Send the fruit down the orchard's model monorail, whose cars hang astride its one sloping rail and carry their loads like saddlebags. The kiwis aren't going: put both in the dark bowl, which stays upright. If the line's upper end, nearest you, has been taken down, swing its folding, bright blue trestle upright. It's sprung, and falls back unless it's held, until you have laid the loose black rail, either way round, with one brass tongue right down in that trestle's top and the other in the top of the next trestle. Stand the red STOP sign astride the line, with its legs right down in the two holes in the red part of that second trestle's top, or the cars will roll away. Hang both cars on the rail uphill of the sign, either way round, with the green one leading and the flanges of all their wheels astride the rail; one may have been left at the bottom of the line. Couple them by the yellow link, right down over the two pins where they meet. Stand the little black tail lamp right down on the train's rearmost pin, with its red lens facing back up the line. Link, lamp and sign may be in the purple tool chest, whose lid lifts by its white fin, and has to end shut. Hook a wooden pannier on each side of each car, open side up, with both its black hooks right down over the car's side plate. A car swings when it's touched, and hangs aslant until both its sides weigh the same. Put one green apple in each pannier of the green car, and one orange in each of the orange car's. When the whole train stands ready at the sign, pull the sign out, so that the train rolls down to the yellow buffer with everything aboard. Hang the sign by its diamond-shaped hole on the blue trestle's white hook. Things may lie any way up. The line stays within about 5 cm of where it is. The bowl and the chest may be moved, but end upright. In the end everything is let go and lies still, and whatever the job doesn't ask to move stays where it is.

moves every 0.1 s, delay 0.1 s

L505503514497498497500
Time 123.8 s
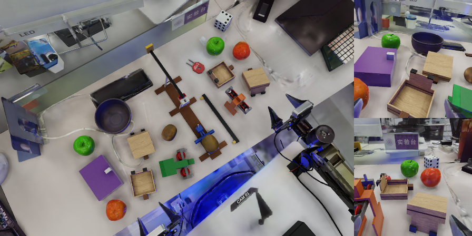C576 R596731322443511582582504557084 L478732226441515579579492561084

L509507528493497493500
L505500523496495495500
L502495522498492496500
L506498528496493494500
L508501534495493493500
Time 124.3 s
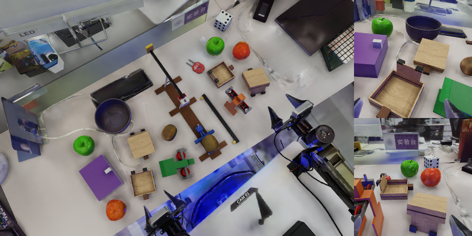C576 R596731322443511582582504557084 L483736237441531575577493563084

L504499523498494495500
L505501523497494495500
L508503528495494493500
L510506533493494492500
L506505521495494494500
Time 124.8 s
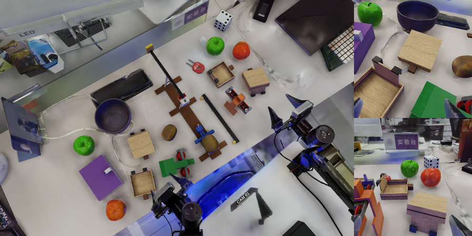C576 R596731322443511582582504557084 L487738252440544567572493569084

L506506520494494494500
L508507526492494493500
L511509532491494492500
L507507519493495494500
L506507518493495494500
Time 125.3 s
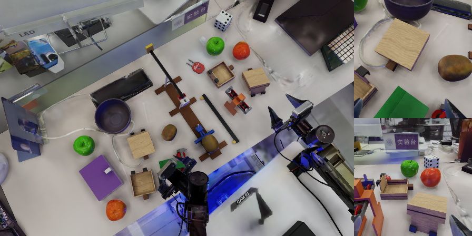C576 R596731322443511582582504557084 L492741265441558557566493575084

L508507525492495493500
L511509531491494492500
L509508519493496494500
L509508518492496494500
L509507522492496494500
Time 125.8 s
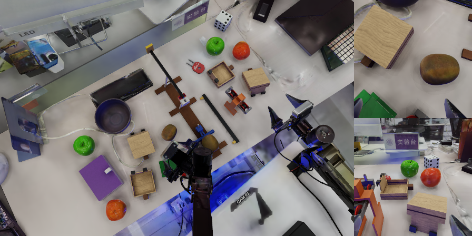C576 R596731322443511582582504557084 L496744278444569546560496580084

L510507522492496493500
L508507516493497494500
L505505509495498496500
L504504506495498497500
L504502507495498497500
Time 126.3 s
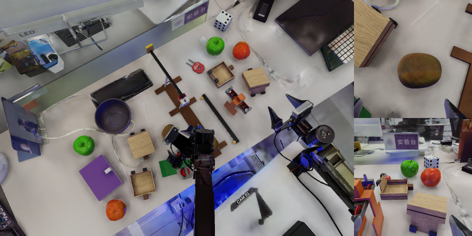C576 R596731322443511582582504557084 L499746288448577537556498583084

L504502507496498498500
L503503504497499498500
L503502503497499498500
L502501504497499498500
L502501504497499498500
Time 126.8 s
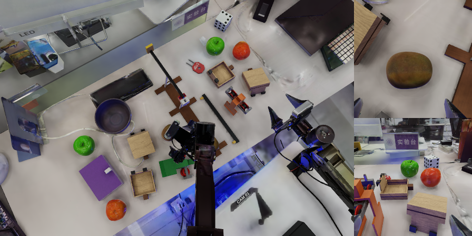C576 R596731322443511582582504557084 L501747292450580533555499584084

L502502503497499498500
hold
hold
L499500497
L499500498
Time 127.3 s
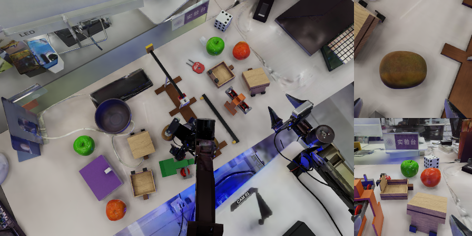C576 R596731322443511582582504557084 L502748293452582531554500584084

hold
hold
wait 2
L494508502
L489516506
L487521508
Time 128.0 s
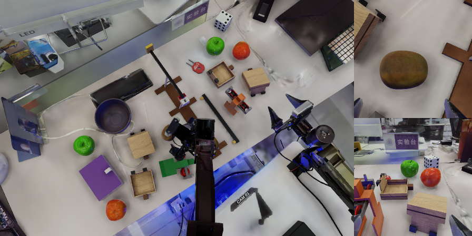C576 R596731322443511582582504557084 L501749294452582530554500584084

L488518508
L492514507
L496507504
L496506503
L496507504
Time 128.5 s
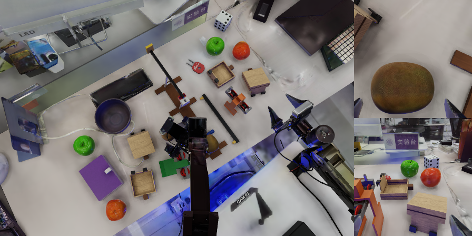C576 R596731322443511582582504557084 L497756296452582530553500585084

L495508504
L496507503
L496505503
L496506503
L496507503
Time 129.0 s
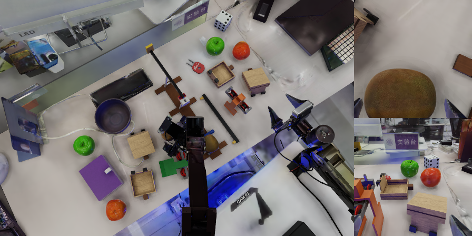C576 R596731322443511582582504557084 L495759298452582530553500585084

L497505502
L499502501
L500500500500500501460
L500500500500500501460
L499500500500500501460
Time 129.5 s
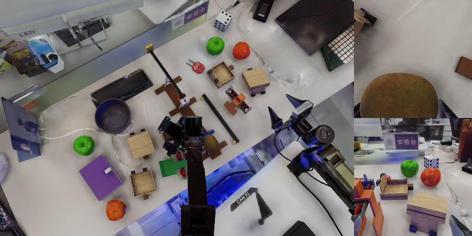C576 R596731322443511582582504557084 L494761298452582530553500585069

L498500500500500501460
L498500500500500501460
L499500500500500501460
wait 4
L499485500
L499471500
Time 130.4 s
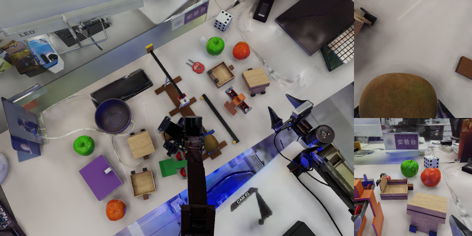C576 R596731322443511582582504557084 L494761298452582530553500585066

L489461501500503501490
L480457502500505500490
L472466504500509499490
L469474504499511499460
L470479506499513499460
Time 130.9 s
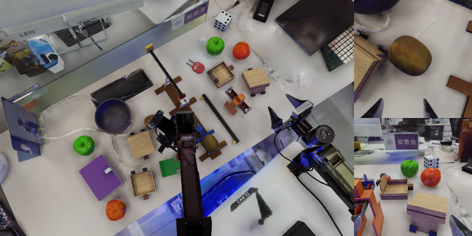C576 R596731322443511582582504557084 L486746300454582533558500581033

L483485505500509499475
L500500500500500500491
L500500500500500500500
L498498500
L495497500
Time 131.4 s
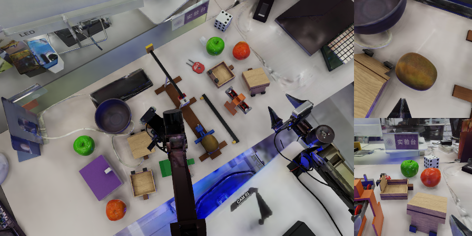C576 R596731322443511582582504557084 L480743301456583535563501577000

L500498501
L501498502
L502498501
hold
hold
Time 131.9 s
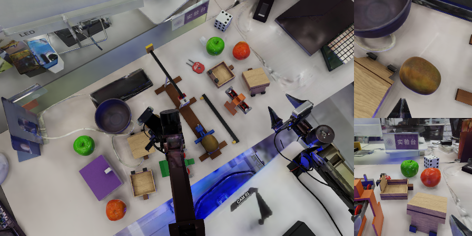C576 R596731322443511582582504557084 L479743301456583535563501578000

hold
L501500501499506501500
L500500502497512502500
L499499503496517503500
L499498503496520504500
L498498503496521505500
L499498504496521505500
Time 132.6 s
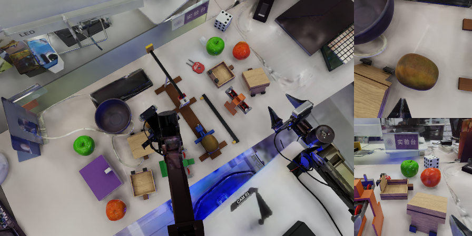C576 R596731322443511582582504557084 L479744301461584539578508562000

L499498504495521505500
L499498503495521504500
L499498503495522504514
L499498503496522504509
L499498503496521505517
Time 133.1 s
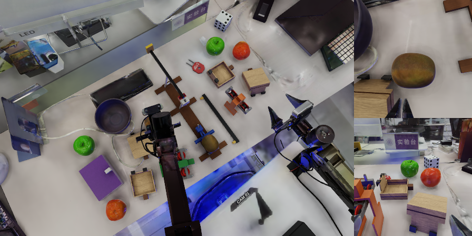C576 R596731322443511582582504557084 L479745302470585543593517532007

L500498504496521505510
L500499504495521505519
L500501503495522504513
L500504501494522504519
L500504502494521504513
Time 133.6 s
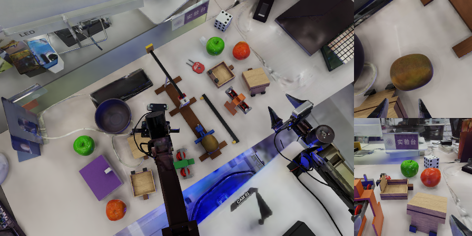C576 R596731322443511582582504557084 L479744303479586546597525499034

L500503502494521504519
L501503501494521503512
L500503501494522503518
L501504501494522504513
L501504500493522504518
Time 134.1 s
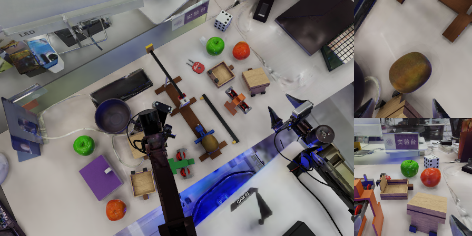C576 R596731322443511582582504557084 L478744304487589544589529466062

L502504500493521503512
L501504500494521503507
L501504500494521503500
L501504500494522503500
L502504499494522503500
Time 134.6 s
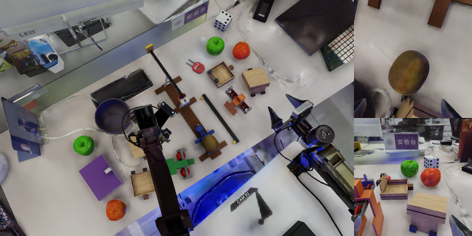C576 R596731322443511582582504557084 L478745305495592538571530437077

L502504498494519502500
L502503499494517502500
L502503498496511500500
L503504497498505499500
L502502498
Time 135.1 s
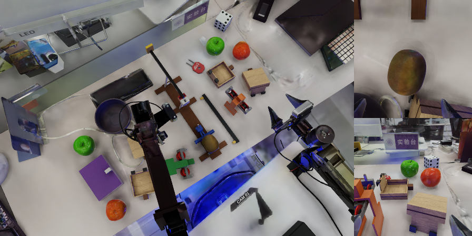C576 R596731322443511582582504557084 L478746305499595532553528420077

hold
hold
hold
L501509504
L500519508
L500525510
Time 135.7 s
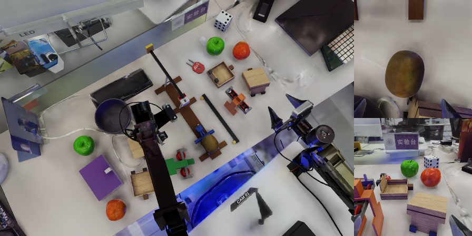C576 R596731322443511582582504557084 L478748306500595533552528419077

L500525508
L500519507
L501511505
L501510504
L501510503
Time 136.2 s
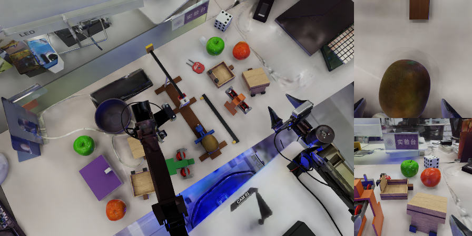C576 R596731322443511582582504557084 L477756308500595532552528419077

L501511504
L501510503
L501510503
L501509504
L501510503
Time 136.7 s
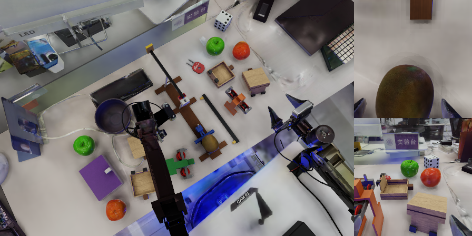C576 R596731322443511582582504557084 L477759310500595532552528419077

L501506502
L501503501
L502503501500500500460
L502503501500500500460
L501503500500500500460
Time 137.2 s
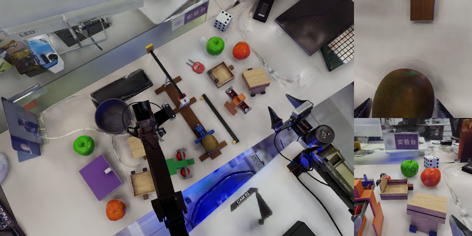C576 R596731322443511582582504557084 L477761310500595533552528419060

L501502500500499500460
L501501500499499500460
L500501499499499500460
L501502499
L500503498
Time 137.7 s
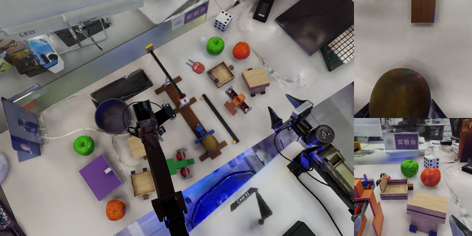C576 R596731322443511582582504557084 L477761311500594533552528419054

L500503498
L500503498
L500502499
L500502499
L500502499
L500502499
L500502499
L500502499
L500502499
L500502499
L500502499
L500502499
L500502499
L500502499
L500502499
L501502499
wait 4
L500486499
L500471499
L496464499502495497490
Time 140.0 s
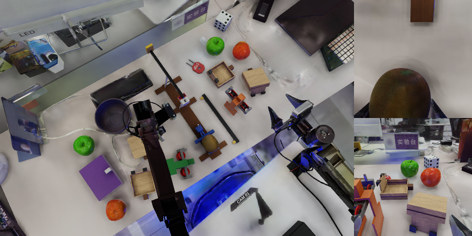C576 R596731322443511582582504557084 L477758311499595532553528420054

L491467497504489494490
L488475496505484491490
L484475498507481491490
L485477500509480491490
L486480502509480490490
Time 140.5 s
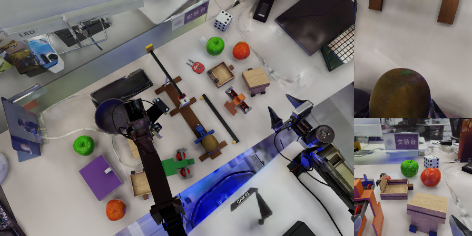C576 R596731322443511582582504557084 L472747310500593537570527434054

L485481503509481490490
L484481502509480491490
L484481502510480491490
L484481503510480491490
L483482503510480491490
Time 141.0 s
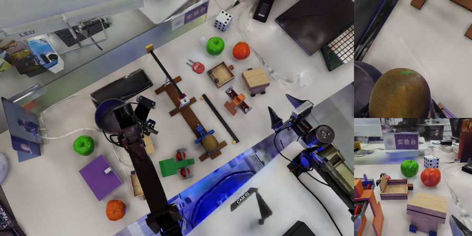C576 R596731322443511582582504557084 L465741309498588547590521463054

L483483503510480491490
L482484503510480492490
L481485503510480492490
L480489502509479493490
L479492502508479493490
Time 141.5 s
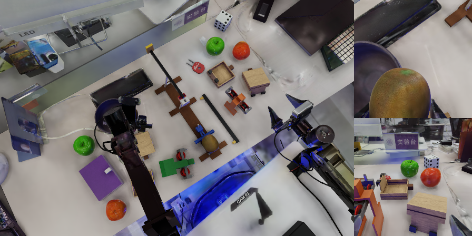C576 R596731322443511582582504557084 L457738310493583555599512496054

L479496502507481495490
L481499502506484497490
L484500502505487498490
L487497503505490499490
L489496502504492499490
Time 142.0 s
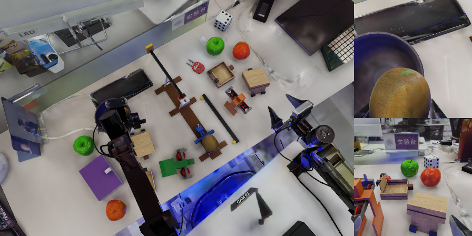C576 R596731322443511582582504557084 L450740310485581557598504521054

L489498501503493499490
L489499501503493500490
L489501501503493500490
L490501501503493499490
L492499502502495500490
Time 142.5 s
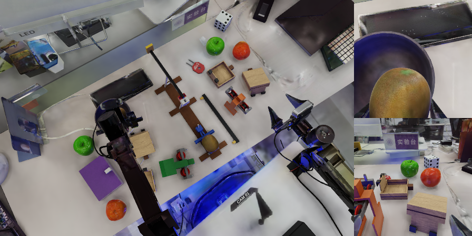C576 R596731322443511582582504557084 L447741310480579558595501532054

L494498502
L496498502
L497497502
L498497501
L498497501
L498497501
L498497501
L498497501
L498497501
L498497501
L498498501
L499498501
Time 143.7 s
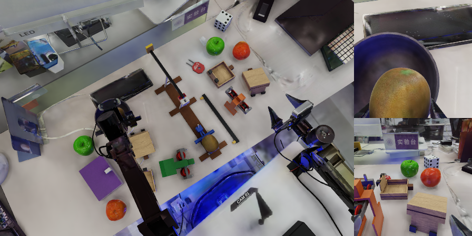C576 R596731322443511582582504557084 L446741310479579557594500535054

L499498501
hold
hold
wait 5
L499503501
L498506503
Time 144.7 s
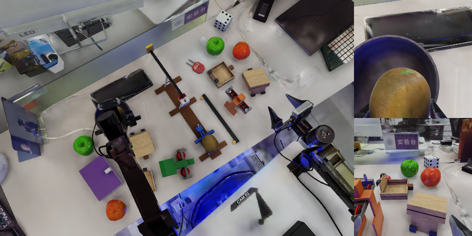C576 R596731322443511582582504557084 L445740311478578558594500535054

L498508504
L498507504
L498505504
L497505505
L497506505
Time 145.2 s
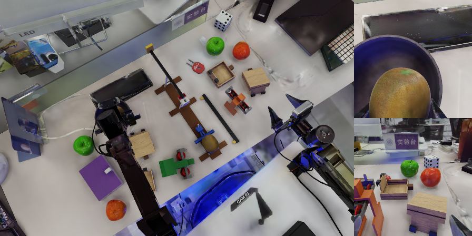C576 R596731322443511582582504557084 L445743312478579558594500535054

L498506505
L498506505499500500490
L498505505
L499507503
L500508503
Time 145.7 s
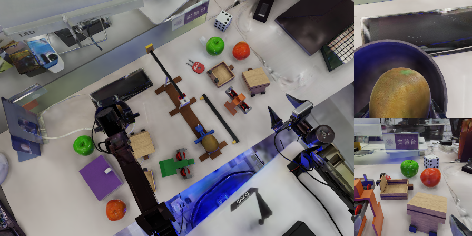C576 R596731322443511582582504557084 L443745314478579557594501535054

L500507504
L499507504
L499508504
L499507503
L499507504499500499490
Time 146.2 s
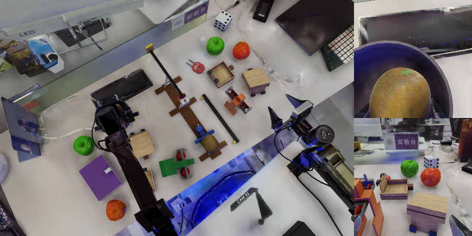C576 R596731322443511582582504557084 L442748316478579557594501535054

L499506504
L500508504
L501508503
L500507503
L499507504499500499490
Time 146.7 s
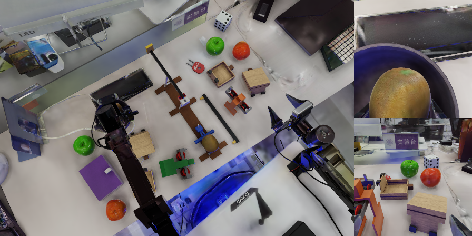C576 R596731322443511582582504557084 L441751318478580557594500535054

L499508504
L501508502
L501505501
L501502501
hold
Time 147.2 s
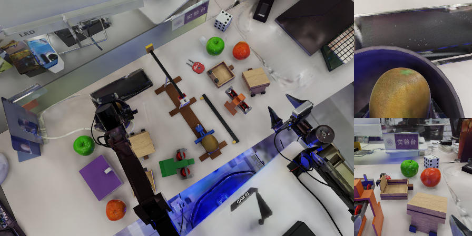C576 R596731322443511582582504557084 L441753319479580556594500535054

L502502500
L502502500
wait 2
R488495506497498497500 L501501500499500500514
R475489512494497493500 L501501500499500500509
R476483512497497495500 L500501499499500500507
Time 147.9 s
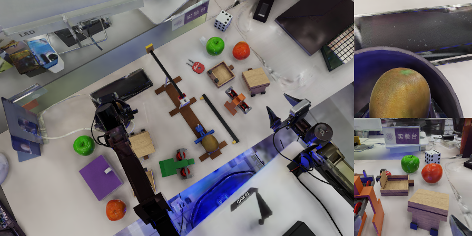C576 R593732323443518580582504558084 L441753319479580556594500535059

R476479514498498496500
R473483515495497494500
R468481516494496493500
R477487511496497495500
R478491511495497493500 L502494495
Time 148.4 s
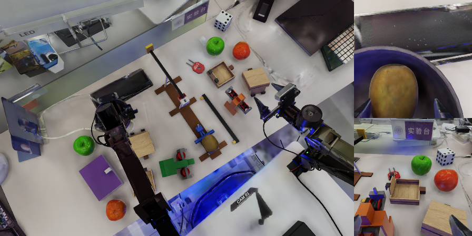C576 R580724330441530574578501562084 L441753319479580555594500535063

R474492513493496491500 L504488491
R468488516492496491500 L505480489
R478494509494497493500 L504481493
R479499510494496492490 L504481492
R474502515492495491490 L506480490
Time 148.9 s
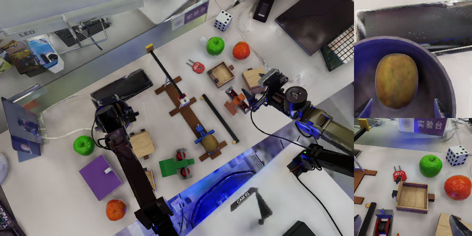C576 R568720337442545568576498565082 L443750315479582554593501535063

R469502517491494490494 L507476488
R470508517490494490493 L516478488
R472513517490494489494 L526485488501499500500
R473517517490494489500 L531488489
R484511509494496493500 L521490495
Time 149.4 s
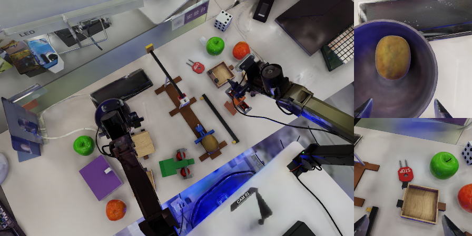C576 R554723347446563556570497571069 L450744308479582553593501536063

R487514510494496494494 L520491494
R483517514493496493494 L524494490501498500500
R479524517492495491500 L533493489
R486518510493496493500 L526492495
R488518510494496494494 L523494494502498500500
